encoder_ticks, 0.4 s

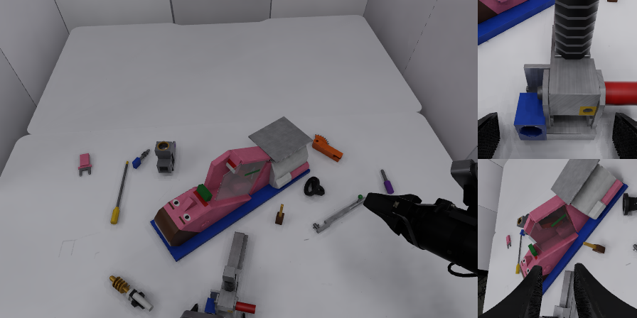R joints 9 46 -28 44 22 2, 249 -192 266, 75 46 -47, -3 -70 -72, 24. L joints -91 122 -26 -75 -61 0, 176 61 20, 81 -21 -55, -26 -97 -1, 84. Camera 7 37 688, 63 -5 -77, -8 -100 0
2151,2570,1725,2554,2304,2066,24,1017,3434,1751,1192,1358,2046,84

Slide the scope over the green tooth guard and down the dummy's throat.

2151,2570,1725,2554,2304,2066,25,1056,3459,1738,1238,1353,2033,85
